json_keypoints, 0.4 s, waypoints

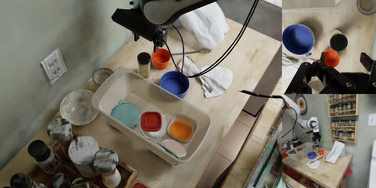R 597 55 154, 0 1 -100, 100 -2 0, 78. Camera 233 581 869, 31 -42 -85, -80 -59 0
{"arm": {"points": [596.2, 53.0, 273.9, 547.5, 55.6, 153.8, 645.8, 53.5, 154.1]}}

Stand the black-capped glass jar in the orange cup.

{"arm": {"points": [593.8, 68.8, 277.2, 544.9, 71.2, 157.1, 643.2, 66.7, 157.3]}}
